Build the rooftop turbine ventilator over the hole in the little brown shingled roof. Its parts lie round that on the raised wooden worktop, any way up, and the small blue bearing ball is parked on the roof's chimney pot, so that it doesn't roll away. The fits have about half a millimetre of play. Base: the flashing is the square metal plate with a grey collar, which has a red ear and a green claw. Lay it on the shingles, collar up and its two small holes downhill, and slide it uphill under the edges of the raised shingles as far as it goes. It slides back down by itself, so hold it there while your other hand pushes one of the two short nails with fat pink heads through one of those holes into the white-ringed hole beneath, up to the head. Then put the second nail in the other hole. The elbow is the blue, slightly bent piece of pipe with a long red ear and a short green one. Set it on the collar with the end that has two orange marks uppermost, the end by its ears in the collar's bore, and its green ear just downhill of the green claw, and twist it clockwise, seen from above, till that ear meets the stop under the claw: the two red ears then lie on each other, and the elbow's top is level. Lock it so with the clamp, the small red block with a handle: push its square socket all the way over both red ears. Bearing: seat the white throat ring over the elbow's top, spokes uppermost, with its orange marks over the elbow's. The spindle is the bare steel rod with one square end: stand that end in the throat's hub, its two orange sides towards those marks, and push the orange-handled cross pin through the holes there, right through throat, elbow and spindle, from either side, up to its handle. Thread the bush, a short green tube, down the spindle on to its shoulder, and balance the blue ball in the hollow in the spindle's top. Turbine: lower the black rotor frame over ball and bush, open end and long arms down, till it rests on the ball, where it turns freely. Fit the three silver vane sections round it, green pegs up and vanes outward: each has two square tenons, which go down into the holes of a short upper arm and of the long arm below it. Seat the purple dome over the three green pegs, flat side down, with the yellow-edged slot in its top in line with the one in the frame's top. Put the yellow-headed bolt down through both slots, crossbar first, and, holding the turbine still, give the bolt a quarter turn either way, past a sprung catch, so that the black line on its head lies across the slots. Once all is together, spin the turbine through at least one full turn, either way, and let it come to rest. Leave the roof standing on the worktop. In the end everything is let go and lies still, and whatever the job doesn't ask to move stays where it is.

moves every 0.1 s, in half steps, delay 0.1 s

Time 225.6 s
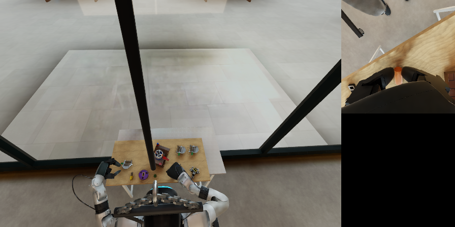C549 R511742334502600508412498548012e562709293 L430718333585546526478486597020e429720270

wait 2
R500486500
R500474500
R500454516509496493492
R498442532519492485492
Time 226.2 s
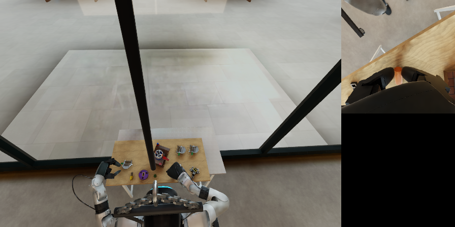C549 R511739334504599509412499548012e562707294 L430718333585546526478486597020e429720270

R499450544520494484492
R503464549519496485492
R507482535511500491492
R505492519505500496492
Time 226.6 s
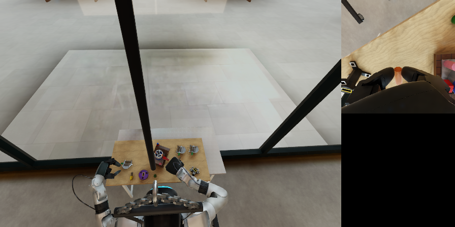C549 R511733341512597520411502545012e562704298 L430718333585546526478486597020e429720270

R502496509
R501494507
R499494506
R499492506
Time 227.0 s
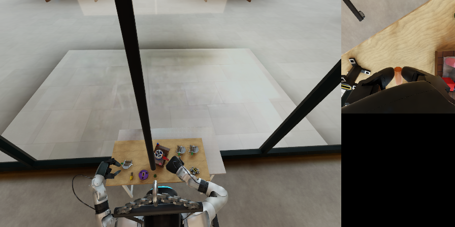C549 R511733342512597520411502545012e561704299 L430718333585546526478486597020e429720270

R498494504
R500496503
hold
hold
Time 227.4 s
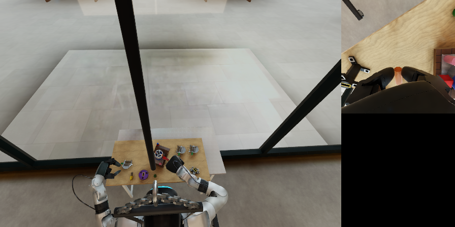C549 R511732342512597521411501545012e562703299 L430718333585546526478486597020e429720270

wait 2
R500482513514492499492
R499462524528482496492
R496446534542470492492
R497440538550462489492
R493442533550454486492
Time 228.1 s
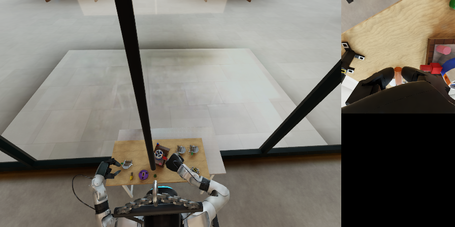C549 R510724348509590542405496530012e563699300 L430718333585546526478486597020e429720270

R493446526549452484492
R492456519544448481492
R491462515541446481492
R492474506534442475492
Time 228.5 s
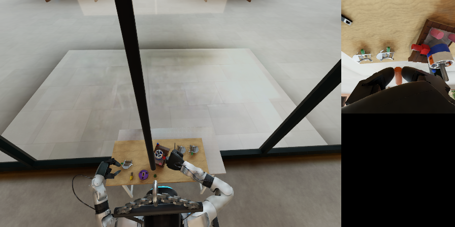C549 R508714352499574567400500498012e565693300 L430718333585546526478486597020e429720270

R494486499529442472492
R499500496519440469492
R504512492512440467492
R511526491505442465492
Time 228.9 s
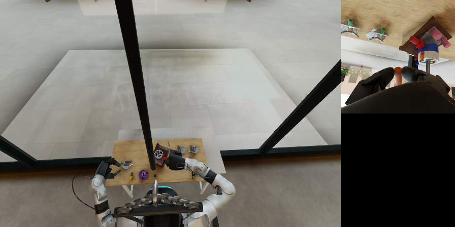C549 R506711352482564574409518463012e565688302 L430718333585546526478486597020e429720270

R517536492500444462492
R521546494491448456492
R521550494484448454492
R526552497480454452492
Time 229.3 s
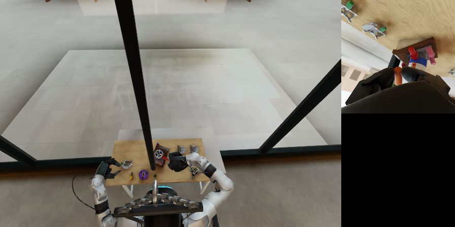C549 R507715351472569567430533437012e562685305 L430718333585546526478486597020e429720270

R528552500477460449492
R531546506480472452492
R529538508482480455492
R523530507488486466492
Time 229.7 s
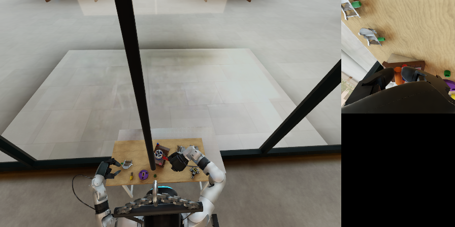C549 R509722351479583551461541417012e554681312 L430718333585546526478486597020e429720270

R516526508490492472492
R511518507493496485492
R509510505497500492492
R509504505
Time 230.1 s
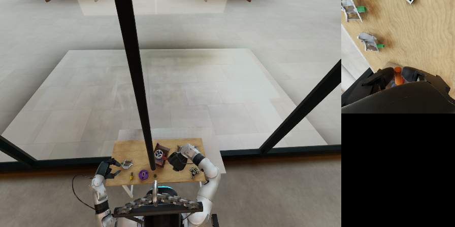C549 R511725351486588546470541414012e549679315 L430718333585546526478486597020e429720270

R504500505
R504500505
R504500505
R504500505
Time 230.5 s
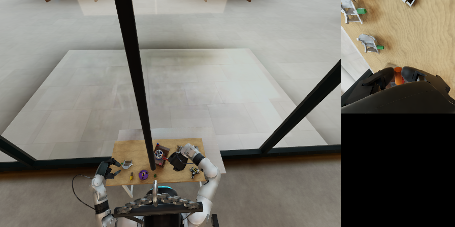C549 R511726351486588546470540414012e549679315 L430718333585546526478486597020e429720270

R502498503
hold
hold
hold
